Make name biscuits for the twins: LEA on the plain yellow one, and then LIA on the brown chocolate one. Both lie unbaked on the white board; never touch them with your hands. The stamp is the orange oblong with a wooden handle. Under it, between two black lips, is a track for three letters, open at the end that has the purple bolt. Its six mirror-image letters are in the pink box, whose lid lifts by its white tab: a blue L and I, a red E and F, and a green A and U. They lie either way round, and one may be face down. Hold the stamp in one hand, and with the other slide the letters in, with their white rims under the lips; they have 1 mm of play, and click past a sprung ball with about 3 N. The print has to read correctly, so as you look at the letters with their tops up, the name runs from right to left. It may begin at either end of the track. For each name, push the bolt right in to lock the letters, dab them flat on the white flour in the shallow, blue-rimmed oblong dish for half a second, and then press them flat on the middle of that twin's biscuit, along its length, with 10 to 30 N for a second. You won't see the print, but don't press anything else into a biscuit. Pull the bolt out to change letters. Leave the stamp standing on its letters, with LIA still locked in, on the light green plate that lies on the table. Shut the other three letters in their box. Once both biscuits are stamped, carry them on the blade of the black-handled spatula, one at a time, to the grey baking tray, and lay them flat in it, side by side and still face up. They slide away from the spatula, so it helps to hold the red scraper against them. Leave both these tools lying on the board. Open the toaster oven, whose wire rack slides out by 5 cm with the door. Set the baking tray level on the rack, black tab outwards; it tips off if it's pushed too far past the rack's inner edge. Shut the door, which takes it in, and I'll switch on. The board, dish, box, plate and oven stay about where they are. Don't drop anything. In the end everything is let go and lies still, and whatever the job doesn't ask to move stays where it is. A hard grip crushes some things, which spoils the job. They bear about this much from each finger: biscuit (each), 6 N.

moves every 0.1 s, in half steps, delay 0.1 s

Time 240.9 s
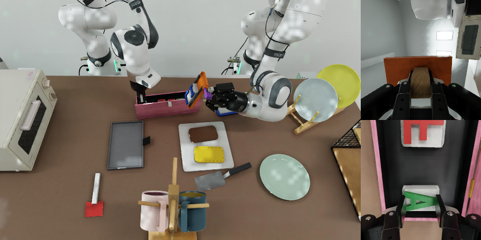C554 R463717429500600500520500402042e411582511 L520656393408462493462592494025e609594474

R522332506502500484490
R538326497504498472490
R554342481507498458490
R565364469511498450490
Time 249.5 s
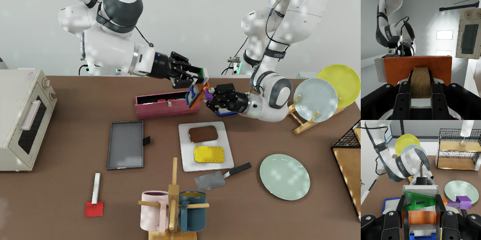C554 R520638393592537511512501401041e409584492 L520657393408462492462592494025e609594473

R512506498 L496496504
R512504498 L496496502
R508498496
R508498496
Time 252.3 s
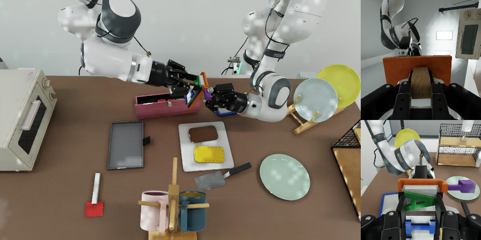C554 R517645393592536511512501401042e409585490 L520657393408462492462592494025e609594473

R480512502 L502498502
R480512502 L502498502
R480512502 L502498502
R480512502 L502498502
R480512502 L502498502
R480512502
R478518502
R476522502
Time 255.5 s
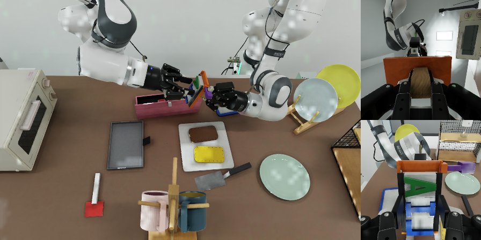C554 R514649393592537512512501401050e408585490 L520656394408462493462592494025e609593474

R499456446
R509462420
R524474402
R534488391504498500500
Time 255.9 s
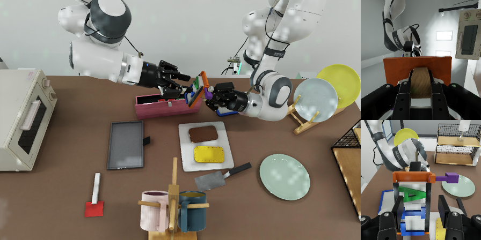C554 R512642388592537511512500401050e408585488 L520656394408462493463593494025e609594474

R538498389
R538502395
R533504409
R527504432 L500496498
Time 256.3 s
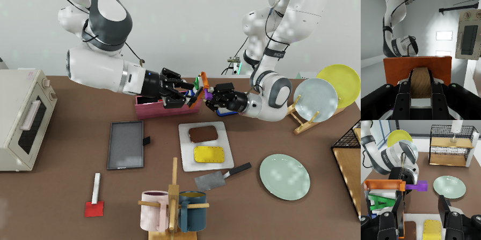C554 R515640374592538512513501401050e411590477 L520657394408462492462592495025e609594474

R531506448 L500496498
R533508461 L500496498
R535510467
R536512471
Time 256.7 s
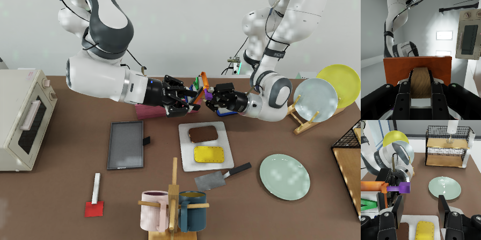C554 R516640369592537512513501401050e413593472 L520657393408462492462592494025e609594474

R538514475
R540514477
R540514477
R540514475
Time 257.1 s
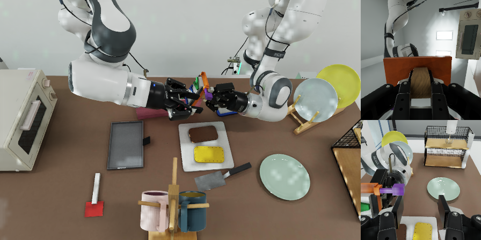C554 R519640367592537513514501401050e414595469 L520657393408462492462592494025e609594474

R536514477
R530512480
R526512484
R524512486
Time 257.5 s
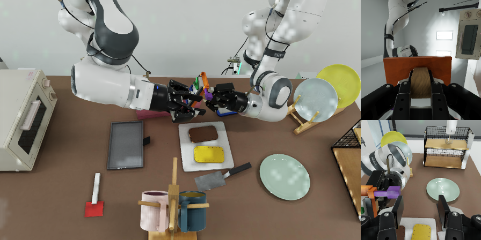C554 R520640365592537513514501401050e415596467 L520657393408462492462592494025e609594474

R524510488
R524512488
R522510488
R516510488
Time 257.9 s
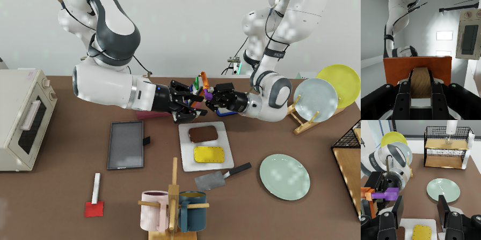C554 R521641365592537514514502401050e415597467 L520657393408462492462592494025e609594474

R508506490
R502500494
R498496498
R496496502
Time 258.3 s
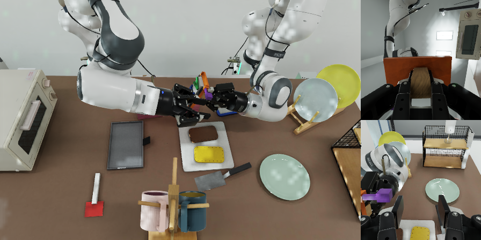C554 R523642363592537513514502401050e416599465 L520656393408462492462592494025e609594474

R496498504
R496500504
R496500504
R496500504
R496500504
R496500504
R496500504
R496500504
R496500504
R496500504
R496500504
R496500504
R496502504
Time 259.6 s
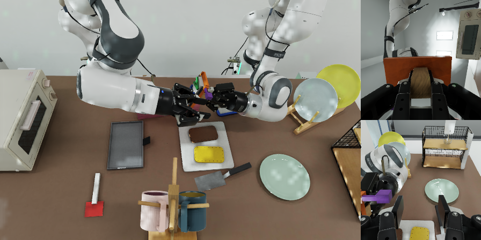C554 R523641363592537513513502401050e416598465 L520656393408462493462592494025e609594474

R498502502
hold
hold
hold
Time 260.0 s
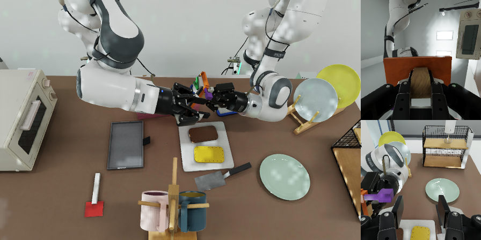C554 R523642364592537513513502401050e416598465 L520656393408462493462592494025e609594474

hold
R514504504
R528510506500498500500
R528510506
R526510514
R522508520
R514508524
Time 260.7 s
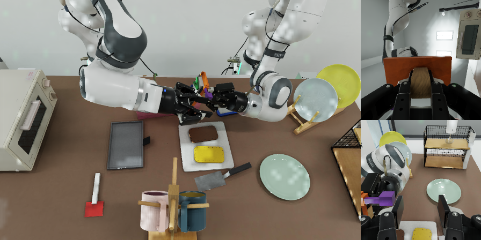C554 R525643366592537514514503401050e416598466 L520656393408462493462592494025e609594474

R510504526
R506500526
R506498530
R507498532
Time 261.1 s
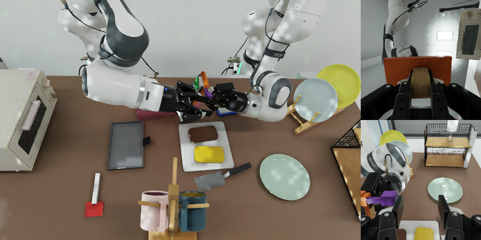C554 R525643367592538513513503401050e416597467 L520656393408461493462592494025e609594474

R509500534
R512500530
R512500524
R514500520
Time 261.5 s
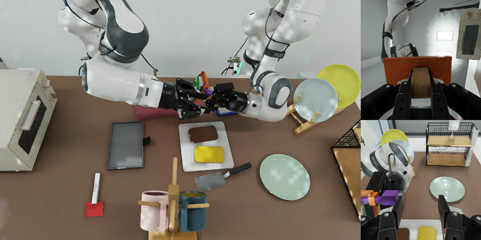C554 R524643370591539513513503401050e415595469 L520656393408461493462592494025e609594474

R514500516
R514498512
R514498510
R512498508
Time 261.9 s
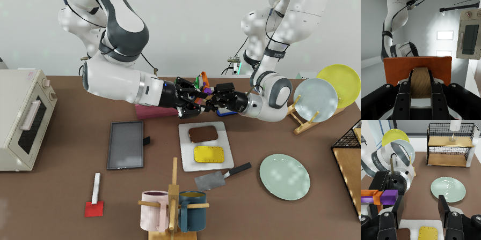C554 R525643371591538514514502401050e415595470 L520656393408461492462592494025e609594474

R510498506 L496500502
R508498506 L494500502
R508498506 L494500502
R508498506 L494500502
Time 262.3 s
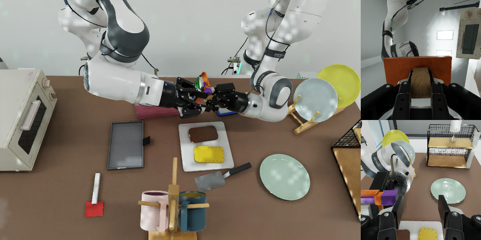C554 R525643371592537513514502401050e415595470 L520657393408461492462592494025e609594474

R484488492 L494500502
R460476477 L494500502
R430472483500498502500 L496500502
R404468486500498504500
R386468494500498508500
R406480498500498508500
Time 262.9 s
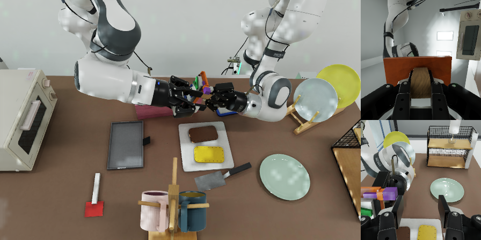C554 R519640370592537514514502401050e414594471 L520656394408461493462592494025e609594474

R406490512500498512500 L506504500496502496490
R406498524498498514500 L510506504492504490490
R397504530498498516500 L514508508486508486490
R412502527500500514500 L514508508488508486490
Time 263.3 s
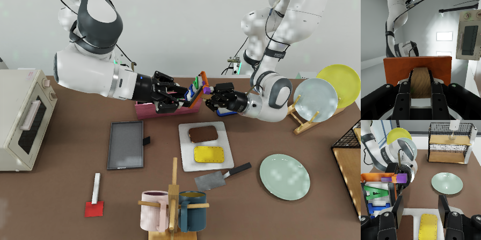C554 R506638372590541514514502401050e409590477 L520657394407463495463593493025e609594474

R406500528500500514500 L516506510484508484490
R402500528500498514500 L518508516480510480490
R391502532500498516500 L522510520476512476490
R408500523500498514500 L520506516480510480490
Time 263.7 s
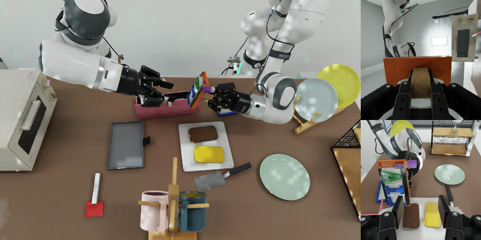C554 R497638376588545514514502401050e406587482 L522658395405468501469594488025e610594474

R406500524500500514500 L522504518478512478490
R402500528498500514500 L524506522476514474490
R402502528498500514500 L526506524476514474490
R422500521500500512500 L530506526470514470490
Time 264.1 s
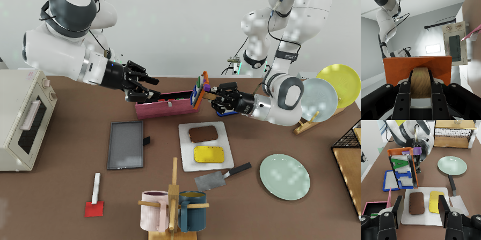C554 R485639380586549513514502401050e404585488 L524660396403478511476595481025e610594474

R446498511500500510500 L534508529467516465490
R466498503500498508500 L537512533463520463490
R476500498500498506500 L539512533461522463490
R478502494502498506500 L537514533459524465490
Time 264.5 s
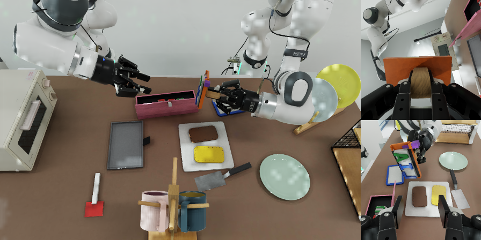C554 R480638383585551513514502401050e402584492 L528662400403495523488594469025e609592477

R478502494 L538516531459526467490
R480498494 L536518531458526469490
R486494492 L536520531458528471490
R492492492 L534520531458528473490
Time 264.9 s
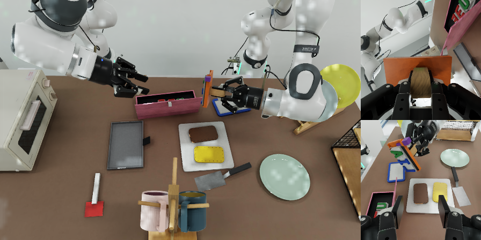C554 R478639383584553513514502401050e402584492 L532665403407515535496587451025e608591479

R498492492 L533520533456528473490
R502496494 L533520533456528473490
R504500494 L535520535456530473490
R504502496 L533518533460530475490
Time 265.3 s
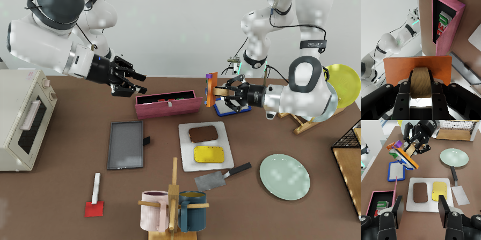C554 R477638383584553513514502401050e402584492 L537668407416534543497576435025e607590481

R504504496 L532516531464526479490
R504504496 L528516526470524484490
R504504496 L522512522478516488490
R504502498 L520512520482514490490
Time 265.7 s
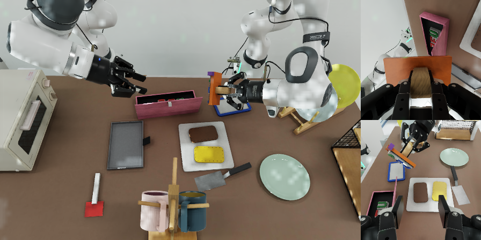C554 R477638382584553514514503401050e402584492 L540671410426548547493564424025e605588485

L520512520482514490490
L522514522480516490490
L522512522478518488490
L520508520482514490490
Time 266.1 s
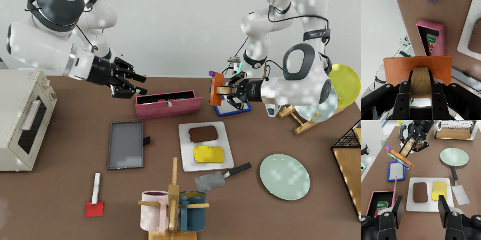C554 R477639382584553514514503401050e402584491 L541673411431554548490558420025e604588486

L516504518488508492490
L514502516492504494490
L514504514496502494490
L512504514496502494490
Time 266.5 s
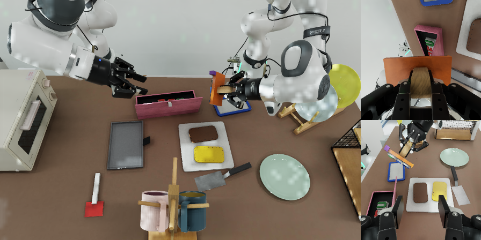C554 R477638382584553514514503401050e402584491 L542673412434557548487555417025e604587487

L512504514496502496490
L510502514
L508502514
L506502510
